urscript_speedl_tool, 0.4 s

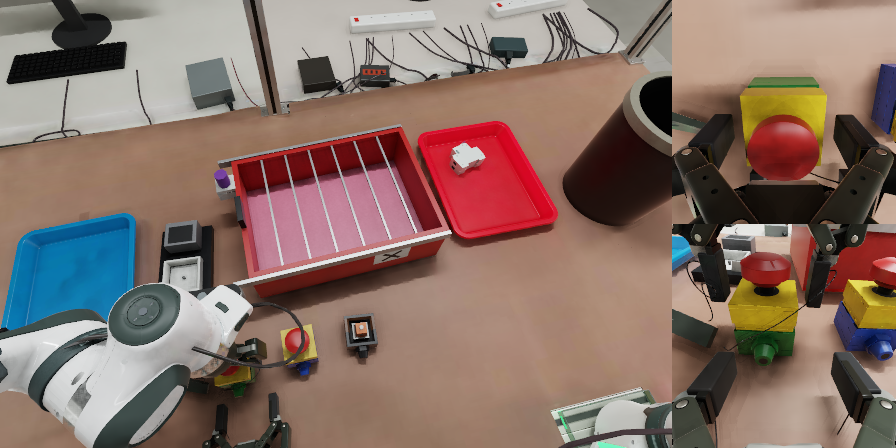R -170 758 39, -17 32 93, 98 -6 20, 82. L -202 736 100, 0 100 0, 98 0 19, 83. Camera 790, -1 88 48, 100 1 0

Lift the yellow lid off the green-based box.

speedl(in_tool([-0.001, 0.002, 0.002, 0.00, 0.00, 0.00]), a=5) # right
rq_move(0) # right
speedl(in_tool([0.000, 0.000, 0.000, 0.00, 0.00, 0.00]), a=5) # left
rq_move(0) # left
